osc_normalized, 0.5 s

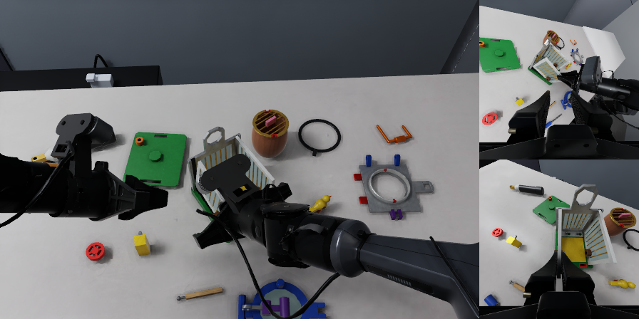R 334 14 114, 60 35 -72, 50 -87 0, 6. L 296 123 222, 31 -67 -68, -46 -73 51, 37. Camera -8 16 719, 59 -4 -81, -6 -100 0

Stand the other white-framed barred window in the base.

[0.044, 0.038, 0.007, -0.086, 0.143, 0.007, 1.00, 0.000, 0.000, 0.000, 0.000, 0.000, 0.000, 0.25]
